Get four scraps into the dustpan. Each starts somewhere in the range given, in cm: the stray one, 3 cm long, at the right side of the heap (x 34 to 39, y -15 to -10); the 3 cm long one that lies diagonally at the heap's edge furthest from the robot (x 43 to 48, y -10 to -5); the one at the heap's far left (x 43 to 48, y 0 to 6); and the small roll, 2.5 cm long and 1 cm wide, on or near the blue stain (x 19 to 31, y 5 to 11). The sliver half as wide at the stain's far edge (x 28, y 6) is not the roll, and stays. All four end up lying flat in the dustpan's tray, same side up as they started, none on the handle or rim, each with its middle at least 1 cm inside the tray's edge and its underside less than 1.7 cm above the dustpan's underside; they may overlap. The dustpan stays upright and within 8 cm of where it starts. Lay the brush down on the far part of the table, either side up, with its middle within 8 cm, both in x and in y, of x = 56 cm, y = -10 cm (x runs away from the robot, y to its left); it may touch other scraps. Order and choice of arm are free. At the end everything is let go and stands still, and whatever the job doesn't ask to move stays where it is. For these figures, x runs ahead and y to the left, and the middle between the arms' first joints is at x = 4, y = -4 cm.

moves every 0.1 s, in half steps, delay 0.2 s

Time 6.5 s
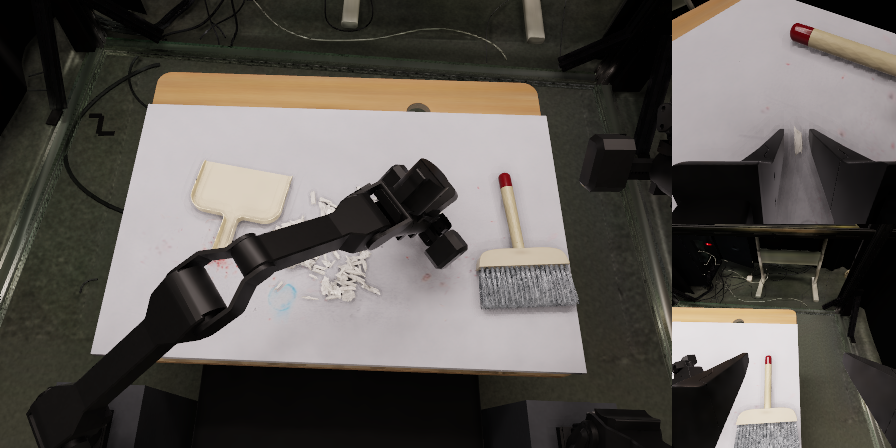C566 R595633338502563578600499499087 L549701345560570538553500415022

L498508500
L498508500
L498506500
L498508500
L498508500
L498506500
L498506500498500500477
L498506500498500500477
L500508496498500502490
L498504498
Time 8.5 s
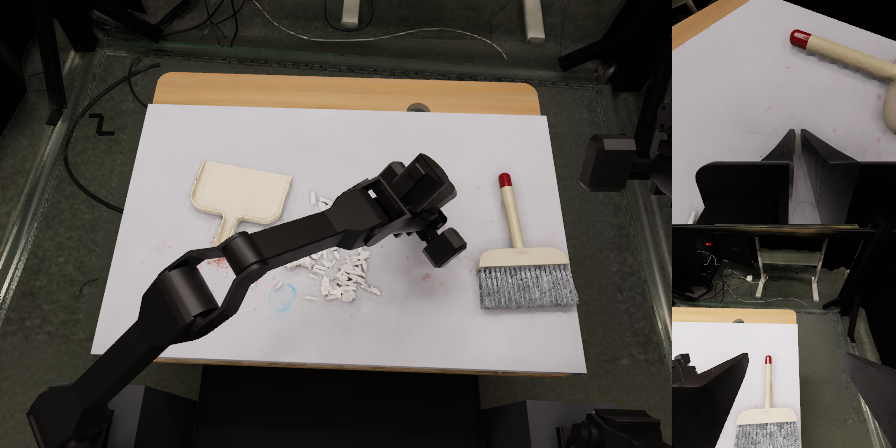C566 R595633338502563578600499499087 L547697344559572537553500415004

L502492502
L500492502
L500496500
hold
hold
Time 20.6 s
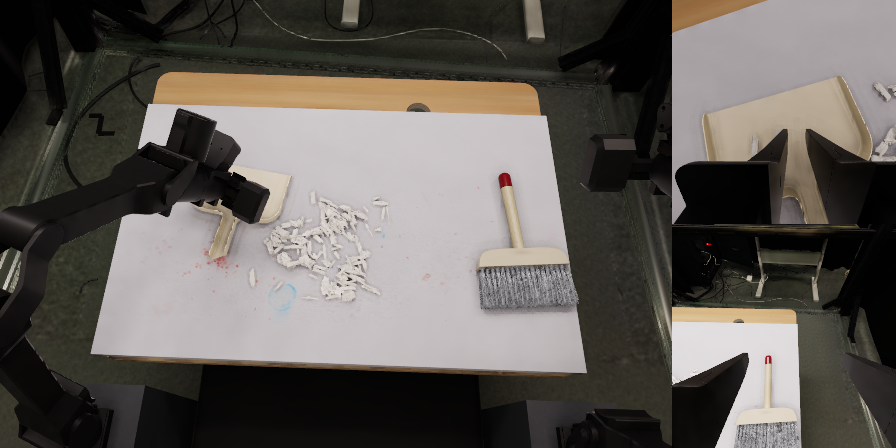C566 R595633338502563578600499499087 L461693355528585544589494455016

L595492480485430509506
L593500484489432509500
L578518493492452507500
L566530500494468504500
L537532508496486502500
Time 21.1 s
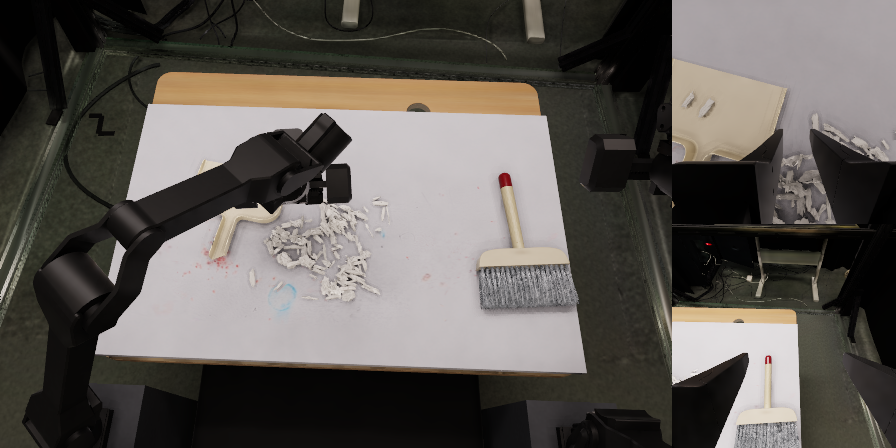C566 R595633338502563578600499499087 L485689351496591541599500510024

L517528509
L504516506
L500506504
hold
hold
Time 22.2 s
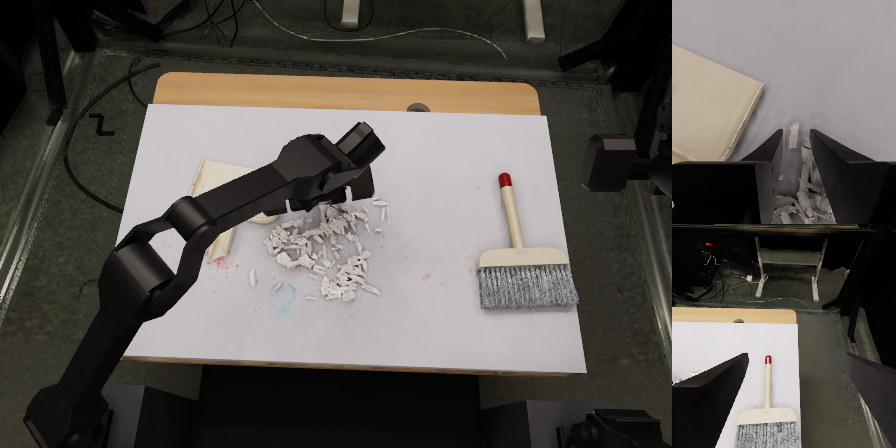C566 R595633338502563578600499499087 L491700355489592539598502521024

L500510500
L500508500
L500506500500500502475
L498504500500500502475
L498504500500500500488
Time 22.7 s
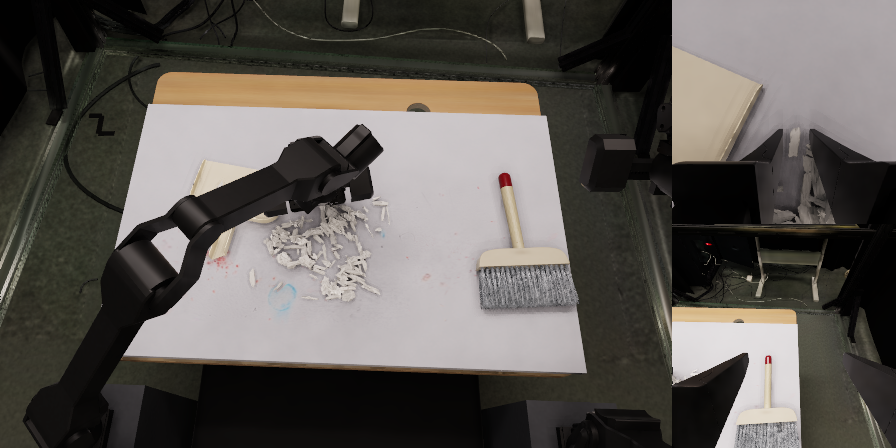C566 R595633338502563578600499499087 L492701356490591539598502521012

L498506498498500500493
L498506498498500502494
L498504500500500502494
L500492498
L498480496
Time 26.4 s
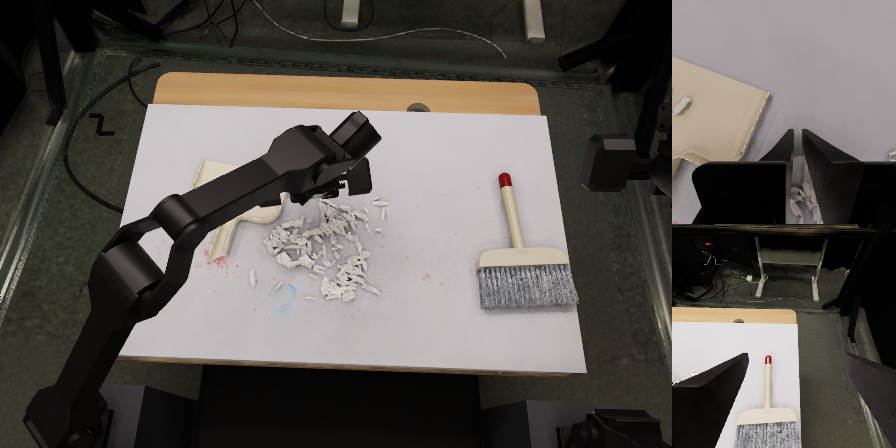C566 R595633338502563578600499499087 L489691355492592539599503513006

L418498505498572498494
L418524505498568500494
L422542505500562500494
L442552502500538500494
L458556501500520500494
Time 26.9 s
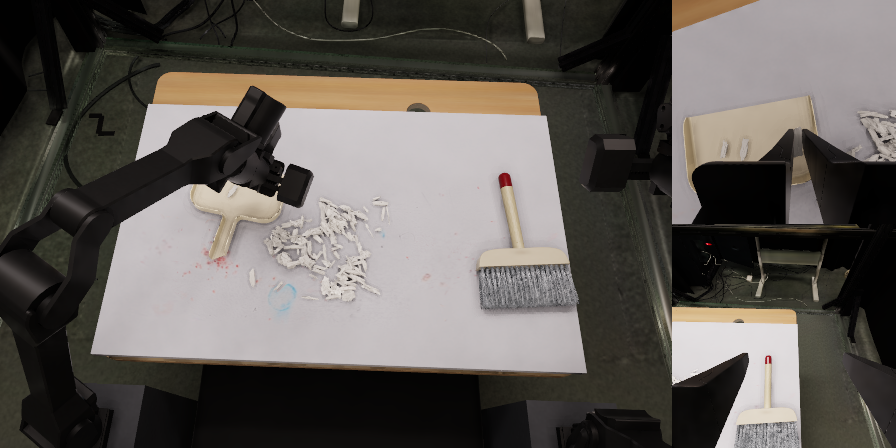C566 R595633338502563578600499499087 L469690357515592535591501458006

L482544499
L492536499
L500520500
L500510498
hold
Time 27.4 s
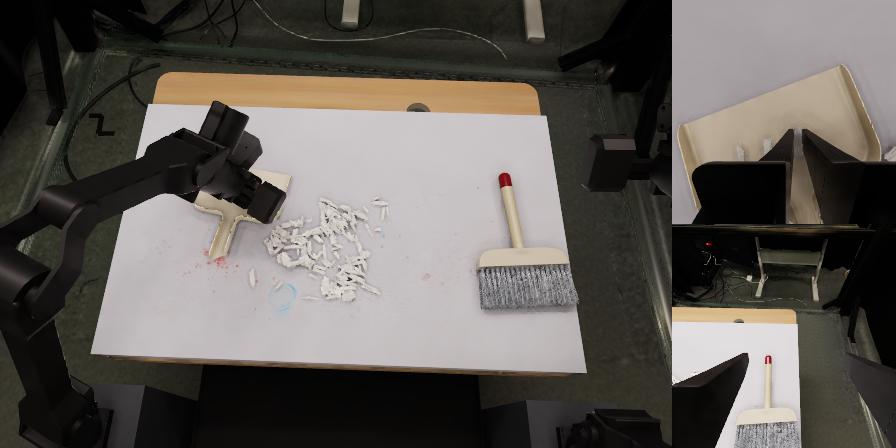C566 R595633338502563578600499499087 L462700357521592533584500446006

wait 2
L500500500498498500514
L500500500500498500512
L500500500500500500511
L500500498
L501476490
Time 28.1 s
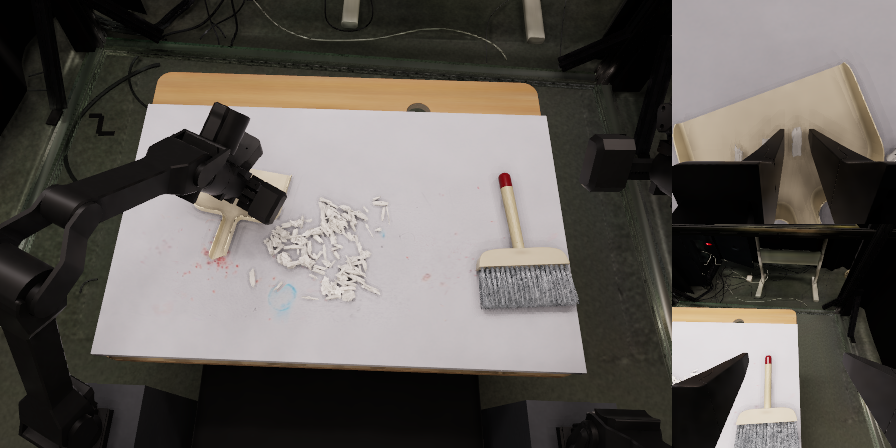C566 R595633338502563578600499499087 L462701357521592532585500447016

L501456484
L506444441500480500500
L508444407500458500500
L510460375500438500507
L508474367500428500507
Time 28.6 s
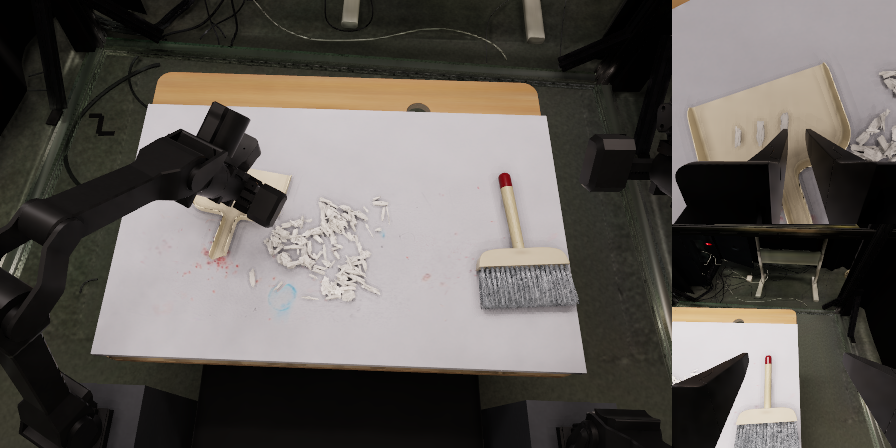C566 R595633338502563578600499499087 L464691346516592535591500458016

L508494367500436500505
L508508371500448500500
L504528402500472500500
L503540428500490500500
L500540468
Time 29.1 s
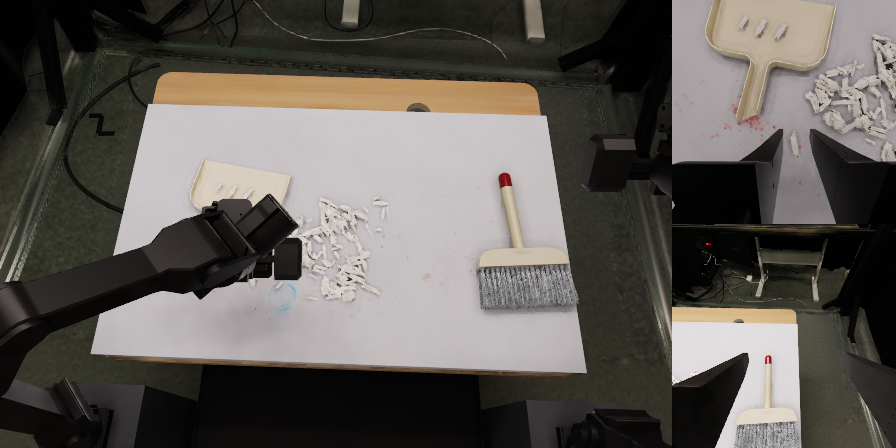C566 R595633338502563578600499499087 L465688318498592539600502502024

L502534494
L500518506
L500506500
L500500498
hold
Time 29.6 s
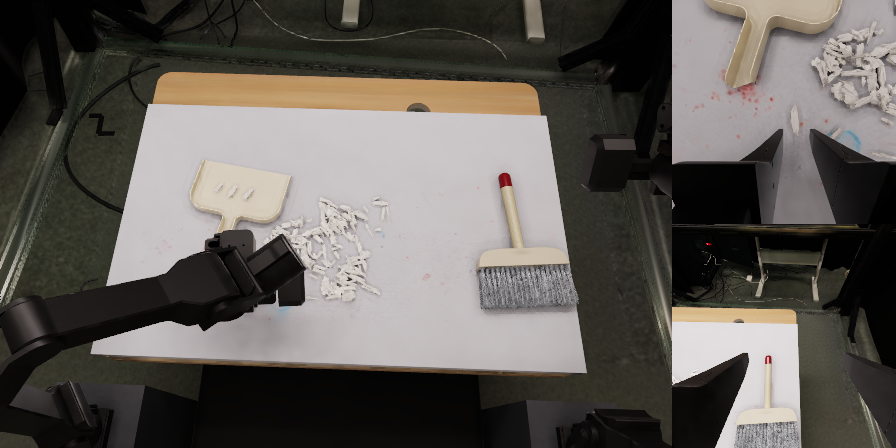C566 R595633338502563578600499499087 L466696312497592539600501504024

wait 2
L499508510502498502500
L499514520
L499522522
L499524518
L501522508
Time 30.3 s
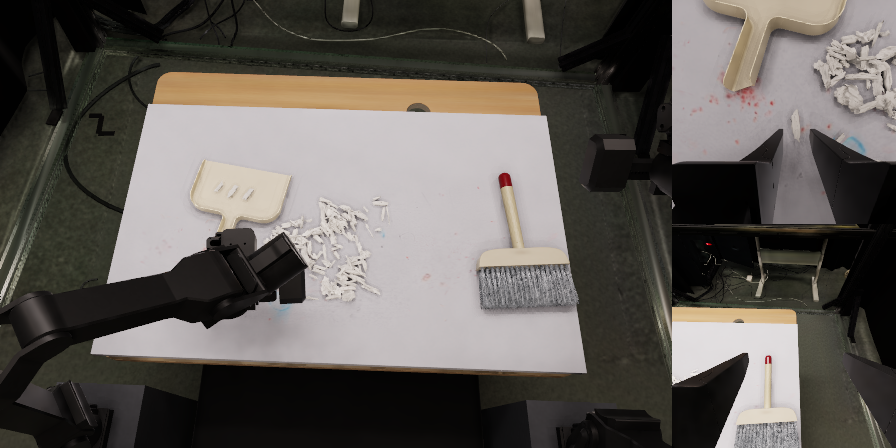C566 R595633338502563578600499499087 L466698314496591540600502505024

L500518502
L500514500
L500510500
L500506498
L498504498
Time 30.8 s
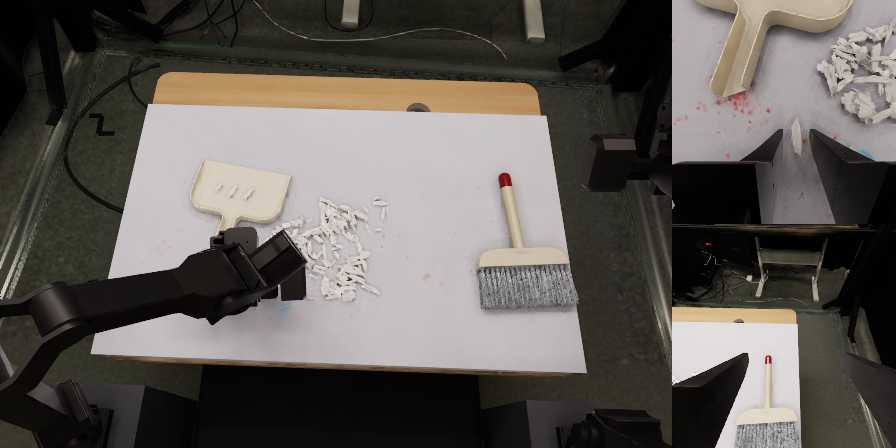C566 R595633338502563578600499499087 L466701316496591540600502505024

L498504498
L498504500
L498504500
L498504498
L498504498
L498504498
L498502498
hold
L500502498500500500475
L500502500500500500475
L498504498500500502488
L498502500500500502494
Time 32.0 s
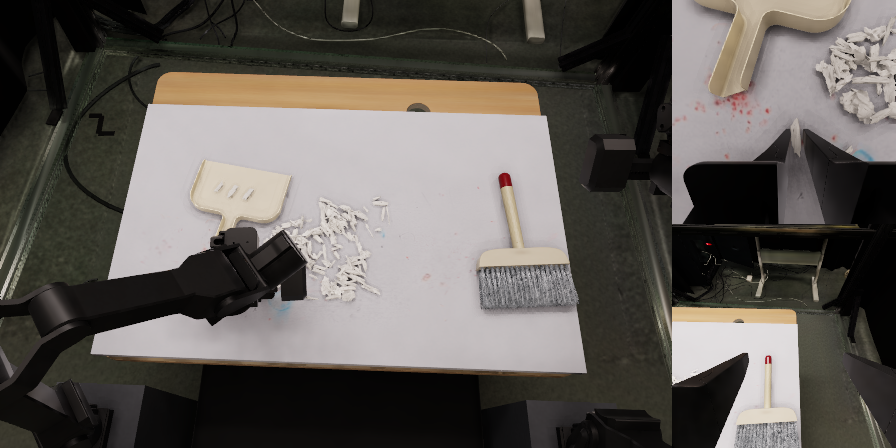C566 R595633338502563578600499499087 L466701316497591541600502505009

L498502500500500500494
L498502498500500500494
L498490498
L498478496
L500468496
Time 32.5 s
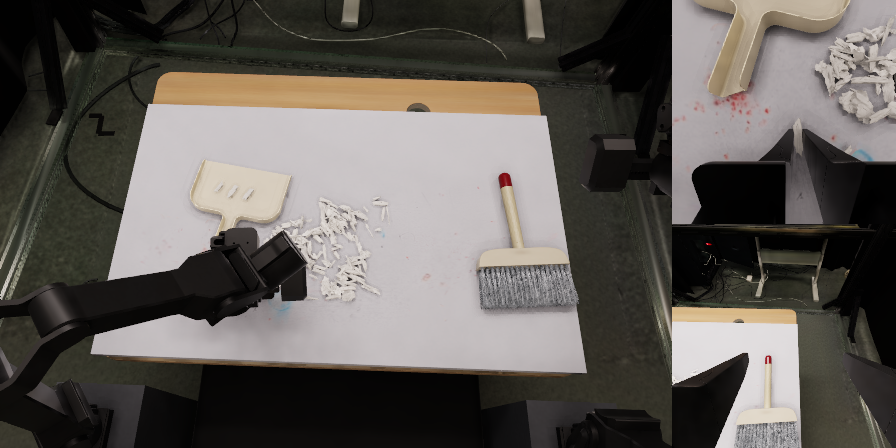C566 R595633338502563578600499499087 L466701316497591541600501505006

L502466496
L504478498
L502492500
hold
hold
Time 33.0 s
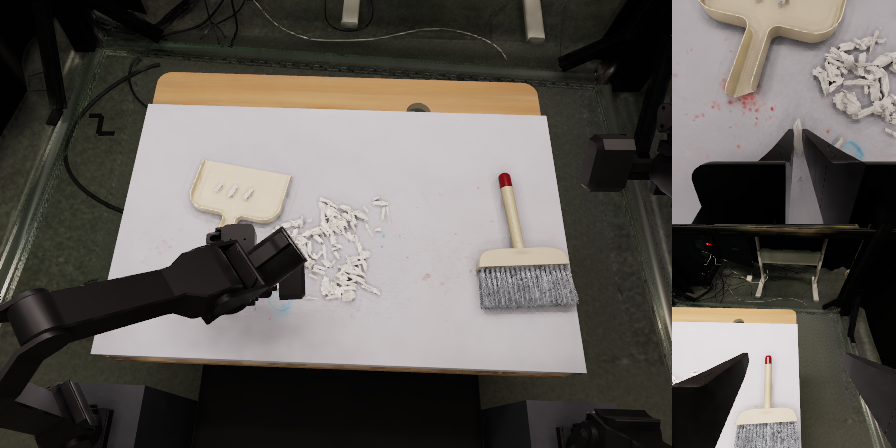C566 R595633338502563578600499499087 L466696314496591540600503505006

L503480510500502500494
L503462518500506500494
L504452556500522500494
L505454584500538500494
L507472612500556498494
L510492620500568498494
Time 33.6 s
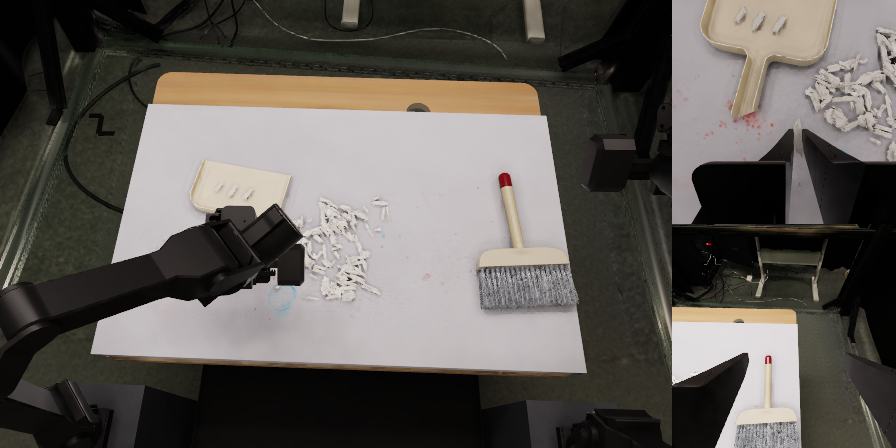C566 R595633338502563578600499499087 L466689322499592540600503496006

L507520616500564500494
L507534604500556500494
L505548572498530500494
L503550552500510500494
L504542526
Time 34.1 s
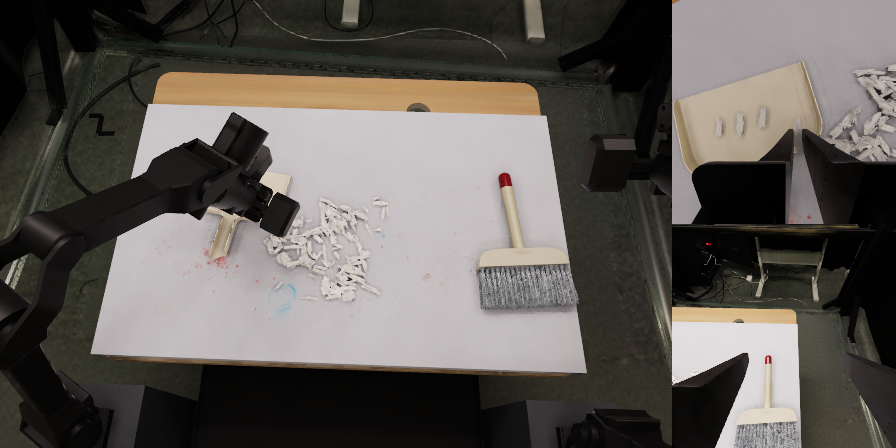C566 R595633338502563578600499499087 L468692348520592533586500448006

L501532512
L500516504
L500506500
hold
hold
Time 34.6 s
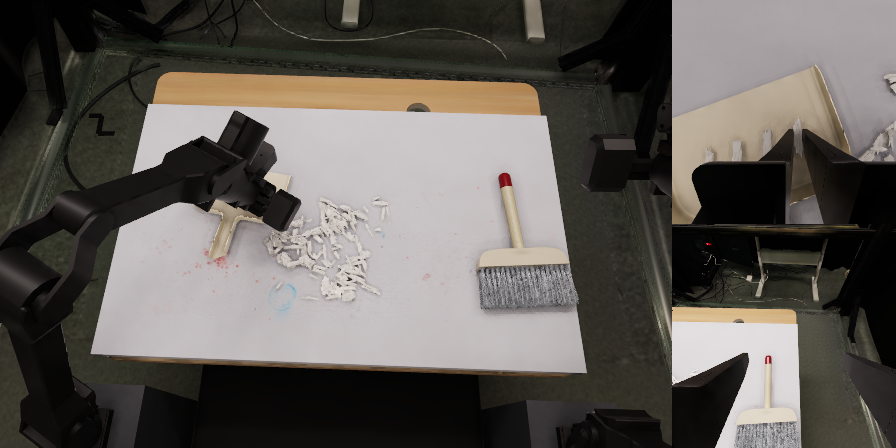C566 R595633338502563578600499499087 L468700353521592532585500447006

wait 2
R494518494498498500491 L500500500500500500514
R489536491496496500491 L500498500500500500512
R479570481490496501492 L500498500500500500511
R472592476486496501492
R466610474480496501491 L500478498
R468616474478498501494 L500456498
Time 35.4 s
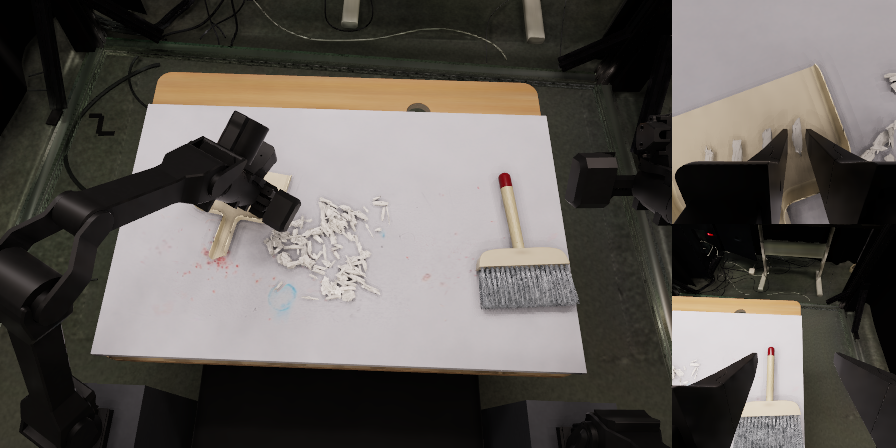C566 R591645335499568574600499502067 L468700353521592532585500447016

R469622478476498500489 L489422483
R469624482476500500494 L480404467
R473614492482500499500 L466408446
R478606499484500499500 L460420432
R485584509490500501500 L458446433
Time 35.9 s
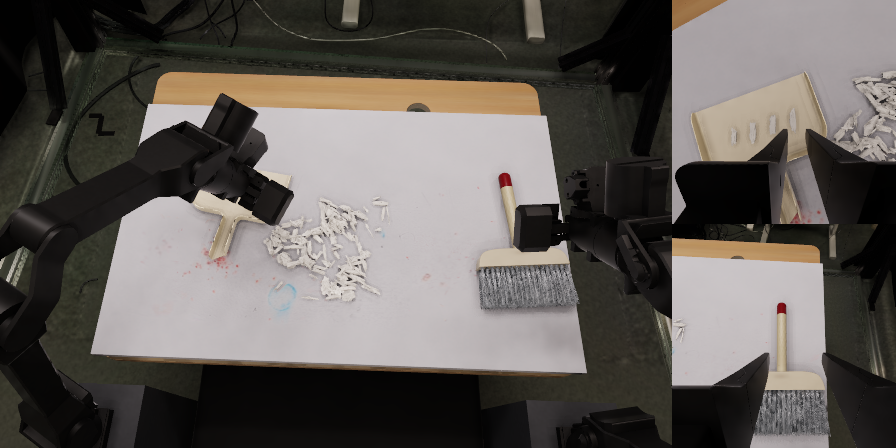C566 R584672330499580560600499503051 L465684349521592533585500447016

R487570515 L462462440
R493546516 L473480458
R497532512 L482488469
R498514506 L491496485
R498504502 L496498494
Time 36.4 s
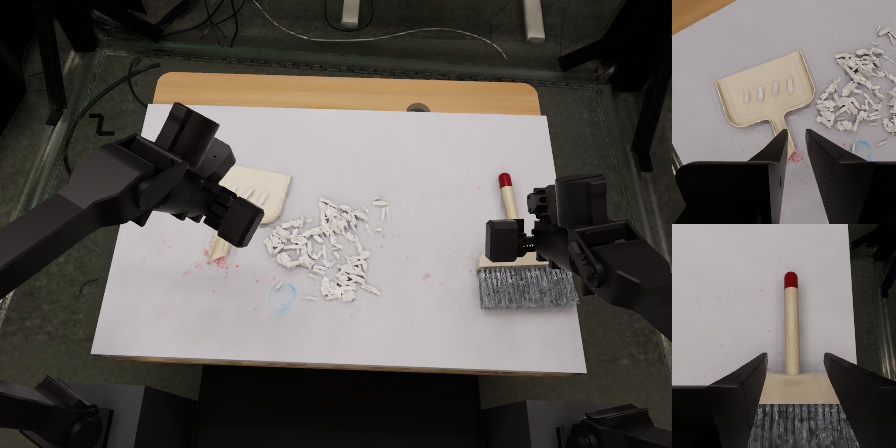C566 R581690332499583556600499504052 L457672335521592533585500447016

hold
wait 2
R501514508
R499530514500498498500
R499540518
R497542520
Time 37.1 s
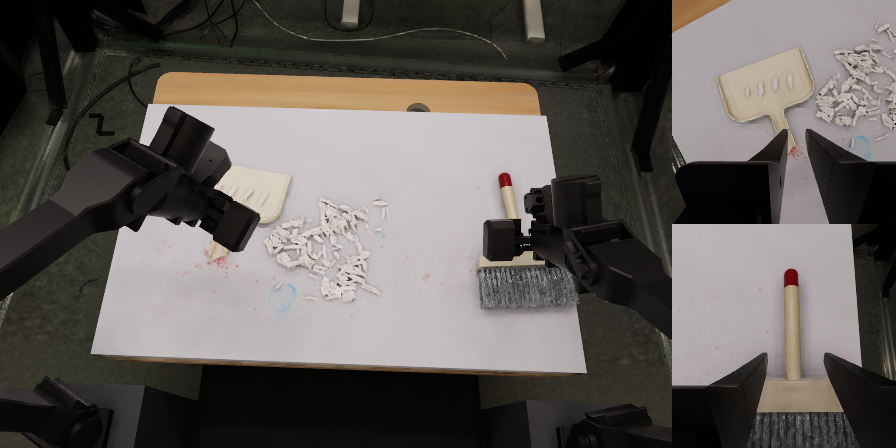C566 R581694334499583556600499504052 L456672334521592533585500447016

R499534516500498500490
R499524510500498500490
R498514504500500500494
R500510502
R500504500500500500463
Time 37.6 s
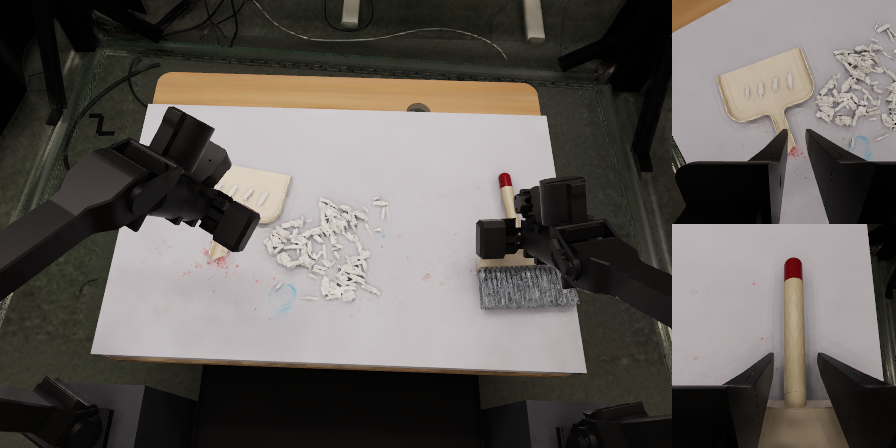C566 R581700337499583556600498505039 L456672334521592533585500447016

R500502500498500500465
R500500500500500500477
R500500500500500500485
R500500500500500500485
R500500500500500500485
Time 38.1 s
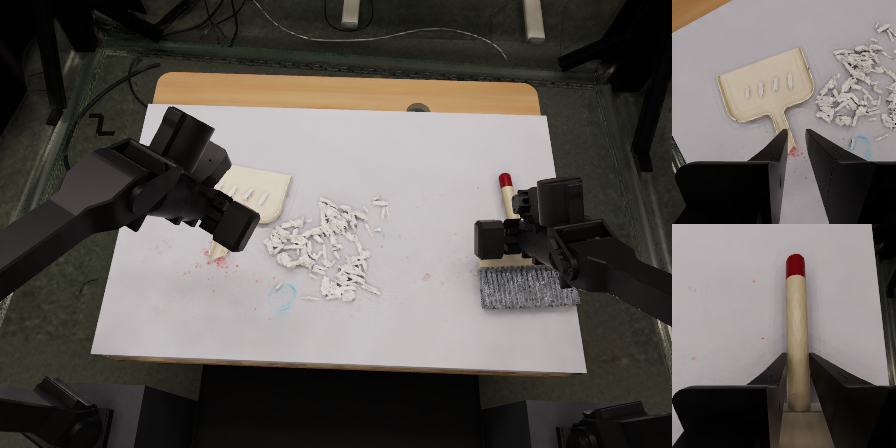C566 R581701337499583556600498505016 L456672334521592533585500447016

R500486500
R500472500
R500462502
R500460500
R498474500
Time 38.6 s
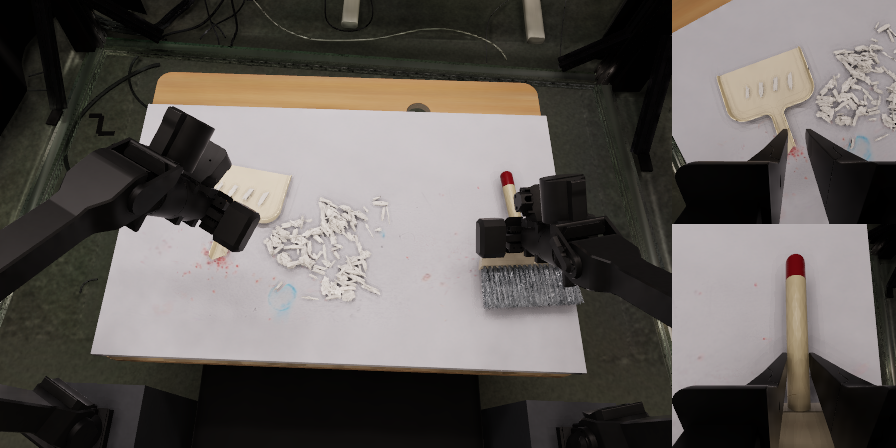C566 R581697337499583555600498505016 L456672334521592533585500447016

R498490502
hold
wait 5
R491486509500496500490
R481478517500490500490
R456468537500478502490
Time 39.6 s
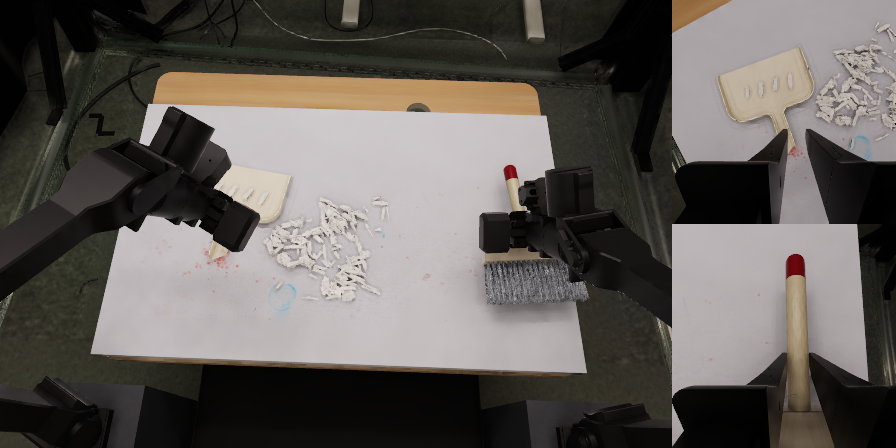C566 R581694338499583555600498505016 L456672334521592533585500447016

R439468550500468502490
R424472565500460500490
R414478572500454500490
R411486574500450500490
R411492574500448500490
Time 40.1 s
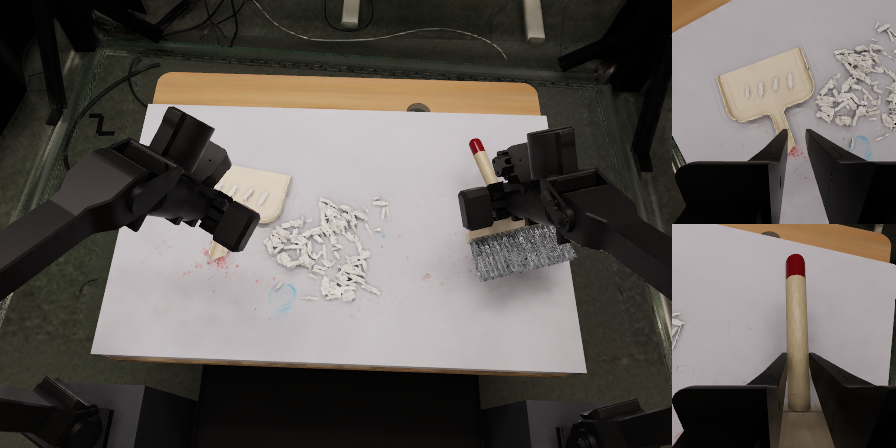C566 R568687350485583553596499529016 L456672334521592533585500447016

R411500574500450500490
R411506574498450502490
R416516572498456502490
R420522567500462500490
R433532556502472500490
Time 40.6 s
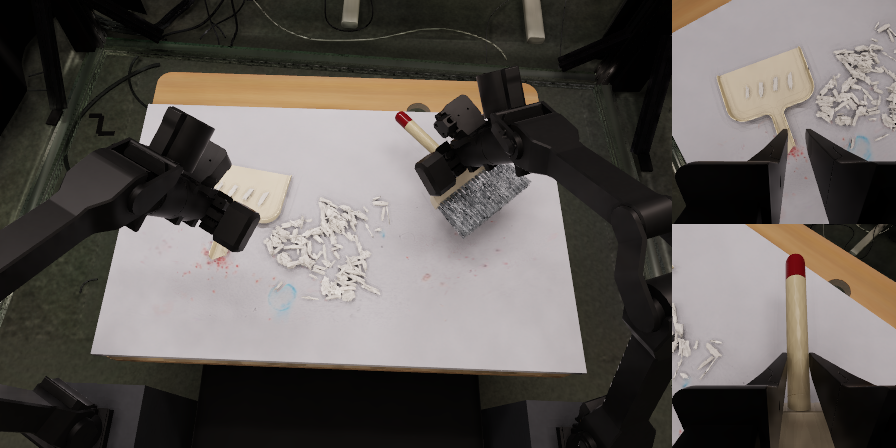C566 R543688371461584539572501570016 L456672334521592533585500447016

R441536548500480500490
R460540535500490500490
R471538524
R485532511
R493522508500498500490
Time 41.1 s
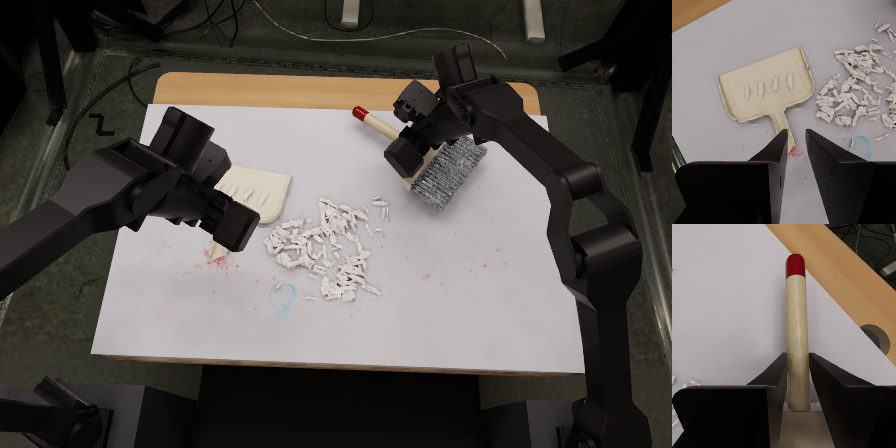C566 R532697381456584533561501579016 L456672334521592533585500447016

R496512504
R500504502
hold
hold
hold
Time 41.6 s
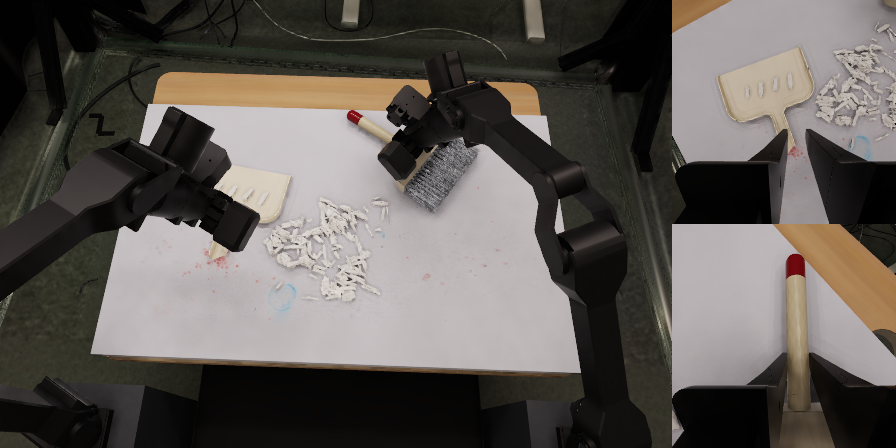C566 R530701382456584532561501580016 L456672334521592533585500447016

R500498500500500500528
R500498500500500500528
R500498498500500500525
hold
R504480496
R511460489
R522432467
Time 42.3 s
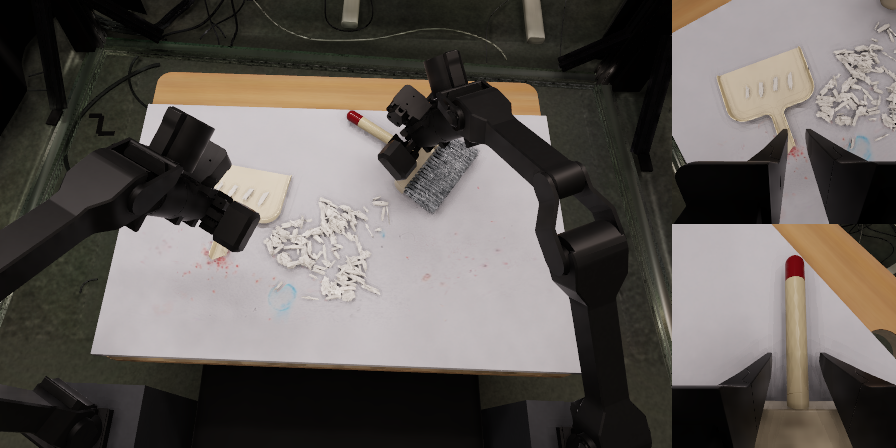C566 R530700382456584532561501580043 L456672334521592533585500447016

R535418448
R546424431
R547436421
R541456425
R534464438
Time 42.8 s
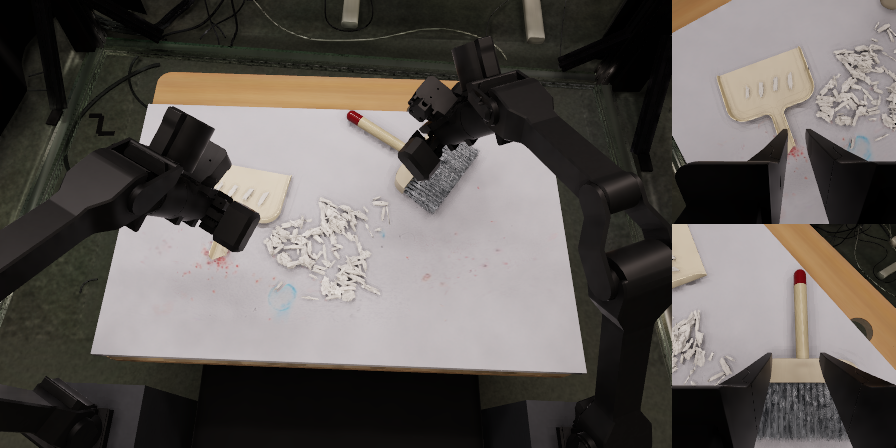C566 R539682369456584532561501580043 L456672334521592533585500447016

R525480454
R516488469
R509494485
R502498494
hold
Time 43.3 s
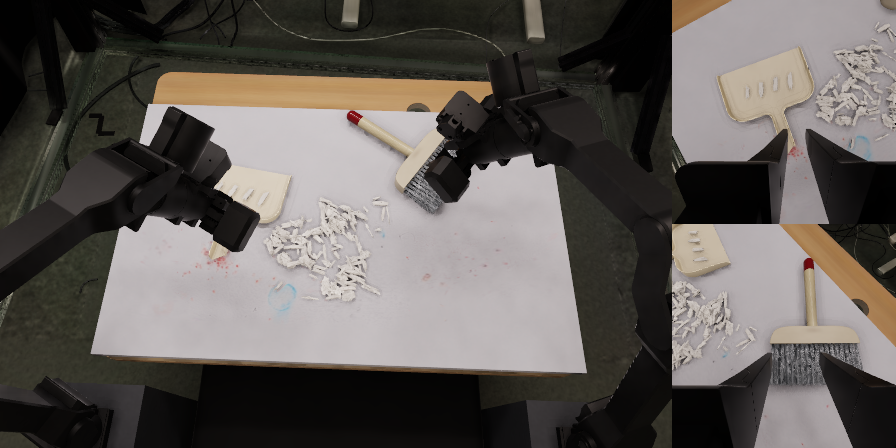C566 R544676359456584532561501580043 L456672334521592533585500447016

hold
hold
hold
hold
hold
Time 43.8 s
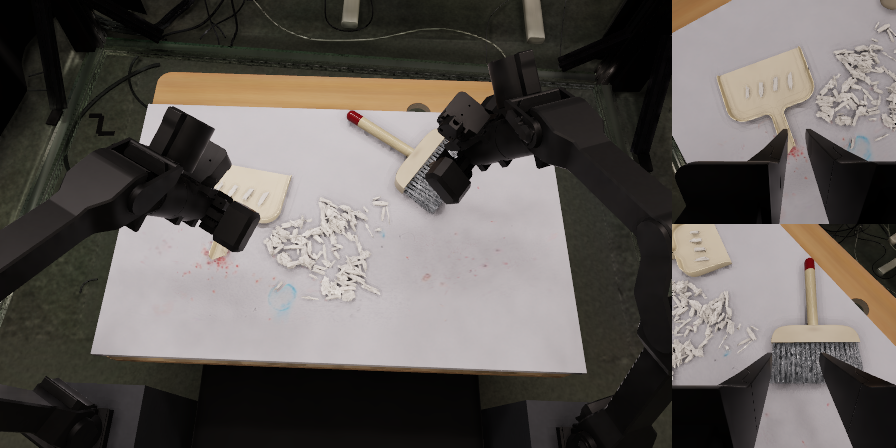C566 R544676359456584532560501580043 L456672334521592533585500447016

hold
hold
hold
hold
hold
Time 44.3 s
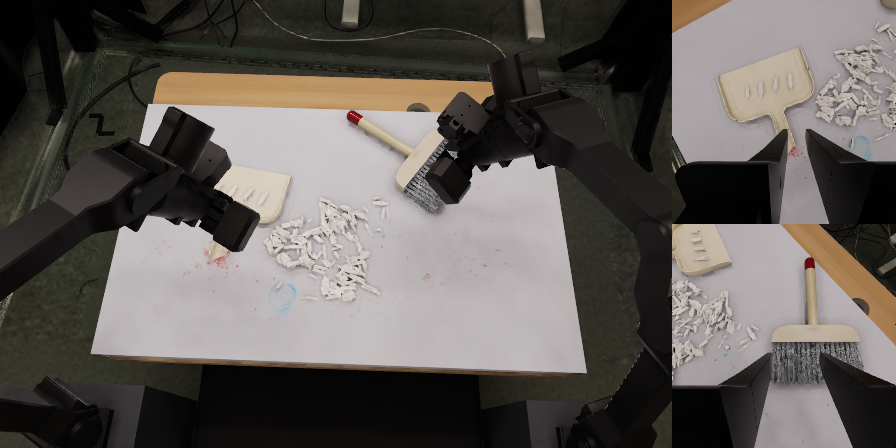C566 R544676359456584532560501580043 L456672334521592533585500447016

hold
hold
hold
hold
hold
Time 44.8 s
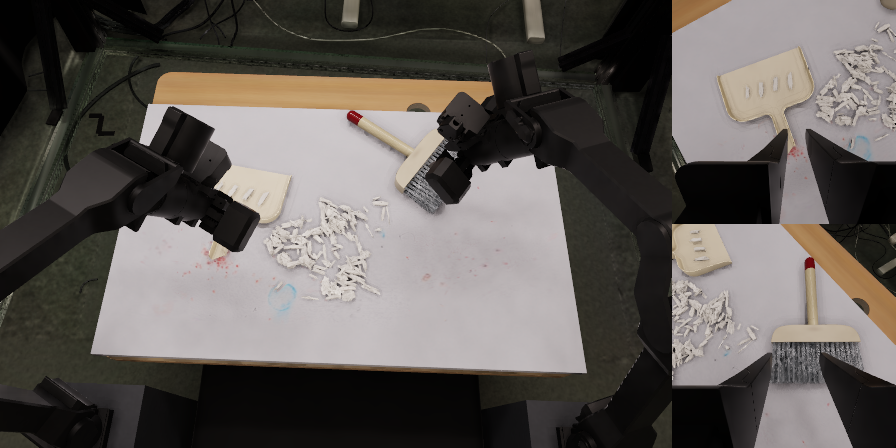C566 R544676359456584532560501580043 L456672334521592533585500447016

done
